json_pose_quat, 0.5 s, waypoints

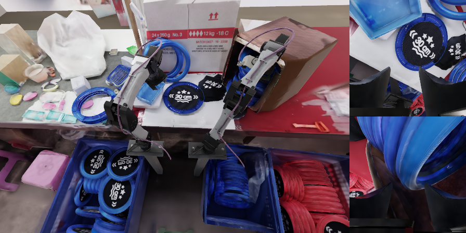R 349 -491 272, 43 -22 -88, 81 -33 48, 65. L 292 107 247, 50 8 -86, 64 -71 30, 57. Camera -299 -40 866, 52 6 -85, 5 -100 -4
{"right": {"position": [0.349, -0.491, 0.272], "rotation": [0.217, 0.808, 0.534, 0.122], "gripper": 0.065}, "left": {"position": [0.292, 0.107, 0.247], "rotation": [0.062, 0.888, 0.376, 0.256], "gripper": 0.057}}

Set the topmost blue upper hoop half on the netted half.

{"right": {"position": [0.356, -0.488, 0.250], "rotation": [0.220, 0.810, 0.532, 0.116], "gripper": 0.064}, "left": {"gripper": 0.056}}
